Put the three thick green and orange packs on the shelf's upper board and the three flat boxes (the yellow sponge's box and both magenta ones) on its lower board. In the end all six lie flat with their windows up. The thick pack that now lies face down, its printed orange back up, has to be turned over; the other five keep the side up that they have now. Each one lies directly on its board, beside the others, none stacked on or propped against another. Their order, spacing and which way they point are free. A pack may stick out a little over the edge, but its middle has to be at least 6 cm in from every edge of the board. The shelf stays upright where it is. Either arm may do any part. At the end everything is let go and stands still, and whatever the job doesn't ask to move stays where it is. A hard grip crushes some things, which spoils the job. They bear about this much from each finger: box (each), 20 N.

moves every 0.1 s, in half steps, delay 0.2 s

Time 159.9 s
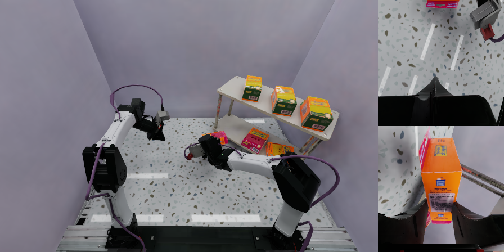C545 R537662388502551586483415551038 L467650380572568517536485408000

R583464523511534499500 L467460471508464509500
R570464525510532501500 L468470474506466508500
R571456534513532504500 L466470473508464509500
R571448542517532505500 L465468477510462507500
R560456537515528505500 L468478480508466507500
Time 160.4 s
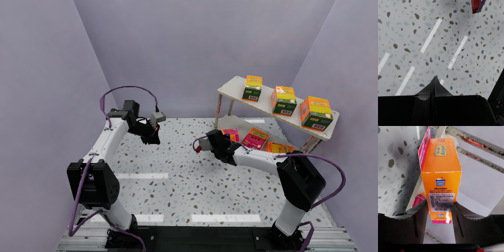C545 R552659392518549585490415552038 L463645371564571528553486416000

R568464537515528505500 L465480477508464507500
R570470538513528504500 L463480478510462507500
R562478536511524505500 L467486479508466507500
R567476541513526506500 L467484479510464507500
R568482544515524507500 L465484483512464508500
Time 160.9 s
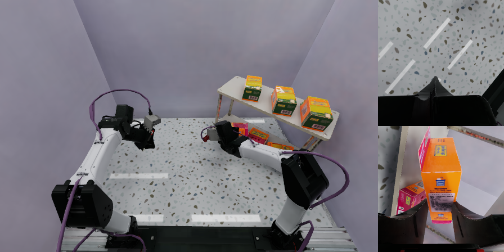C545 R566653399529545584500412547038 L458644362555574539568487428000

R568488546513524506500 L464490481510464507500
R556498563516512509500 L460490473510460507500
R538500582517498513500 L455490468512456508500
R489512586517480513500 L454494467514454508500
R447516584515470513500 L456494472514456508500
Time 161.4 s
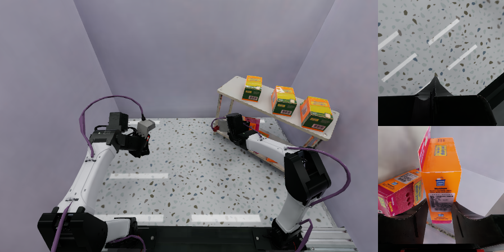C545 R580650406538542583508410542038 L453644354543576549581491443000

R421518574514466510500 L461494484515462507500
R426514559512470510500 L469494499511470505500
R440514553512478508500 L472496504511474505500
R456514549511486505500 L473494506511476505500
R464516550511490503500 L476496503511478503500
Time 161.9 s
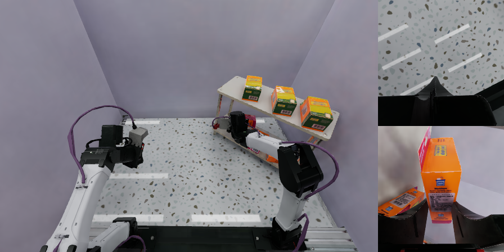C545 R576654416524541588508409541038 L448644346531576558591495459000

R470520545510492503500 L478492504513482504500
R476516539508494502500 L481490509513484504500
R476510537507494504500 L482490511513486504500
R476506537509496505500 L481490513511486503500
R479508535510496503500 L483490514511486503500
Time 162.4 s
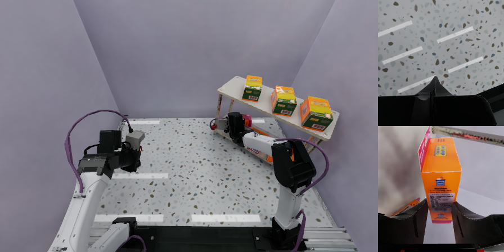C545 R574658420521541589507409540038 L446646343525575561594496466000

R481514534508496502500 L484488512513486504500
R485514529508496502500 L485488514511488503500
R486506525508498502500 L487488517511492503500
R487500521508498502500 L490486520511494503500
R490498520508500502500 L490488520511494503500
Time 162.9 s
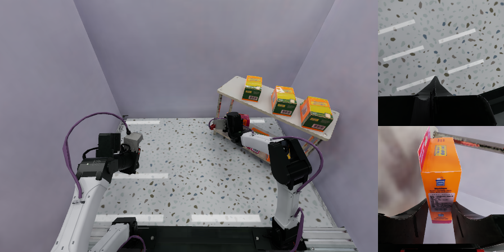C545 R572660423519541589506409540038 L444646341522575562596497471000

R490500520508500502500 L492488520511496503500
R490500520508500502500 L492488520511496503500
R491502516508500502500 L492488519510496503500
R493502510 L493490515508496502500
R494498505 L496494507
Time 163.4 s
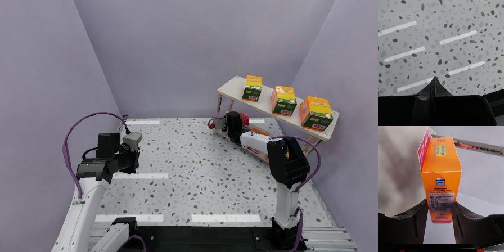C545 R571660425519538590507408538038 L444645343520574565596499472000

R498494501 L499496504
R498496499
hold
hold
hold
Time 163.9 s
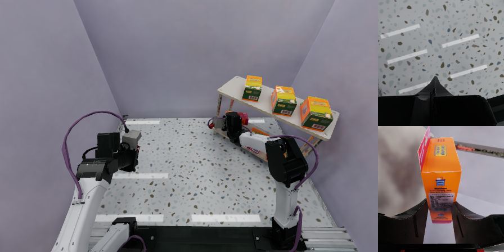C545 R571660425518537591507407536038 L443644344518572567596500473000

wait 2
R500498494498502501500
R501494490499506504500
R500500487487506509500
R501508484474506511500
R499512481462504514500
R499524477454502513500
R500534473459500511529
R500544473467500507529
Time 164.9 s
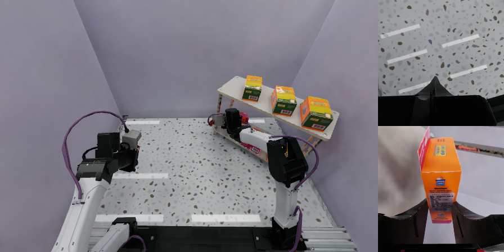C545 R570657426518545588513411543038 L443644344518572567596500473000

R506552475474500503523
R507548477479500502500
R505538483485500502500
R506534487487502502500
R505530489489502503500
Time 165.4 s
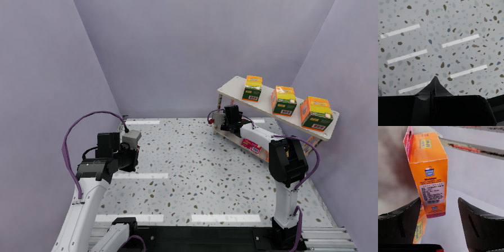C545 R570658424517553583514415551066 L443644344518572567596500473000

R503540484491502502500
R500546479
R495550474
R492550472
R489522486506498500500
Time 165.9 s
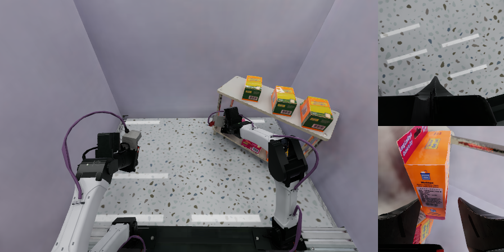C545 R571667420518559579516420557066 L443645344518572566596500473000

R490496499512500502500
R484478491514498502500
R481476480512498502500
R480478469510498501500
R480474471508498500500
